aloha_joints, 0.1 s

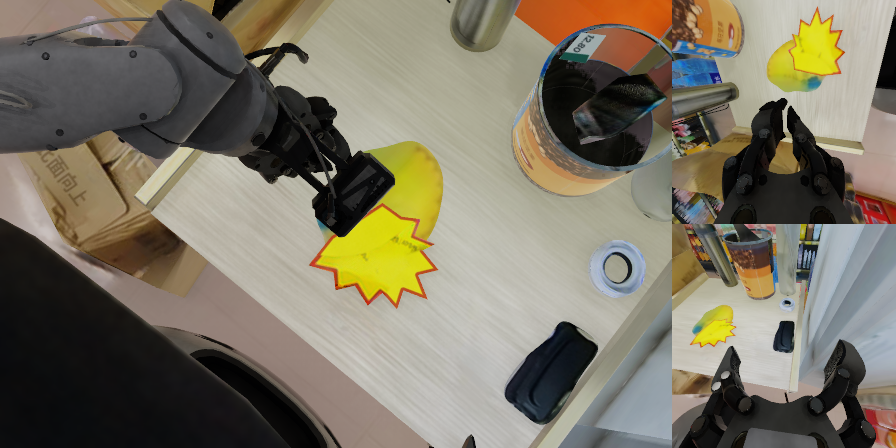R joints -138 -67 85 -113 -76 7 -21, 252 -244 143, 96 14 -26, 15 -99 2, 121. L joints 66 -54 -48 -112 75 -48 -56, 359 93 157, 26 -39 -88, -94 9 -32, 0. Camera 210 -40 1023, 12 10 -99, 63 -78 0
[1.152, -0.951, -0.845, -1.953, 1.307, -0.845, -0.971, 0.00, -2.409, -1.169, 1.486, -1.980, -1.334, 0.129, -0.367, 1.00]

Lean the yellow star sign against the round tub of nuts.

[1.067, -1.016, -0.767, -1.868, 1.336, -0.916, -0.976, 0.00, -2.409, -1.169, 1.486, -1.980, -1.334, 0.129, -0.367, 1.00]
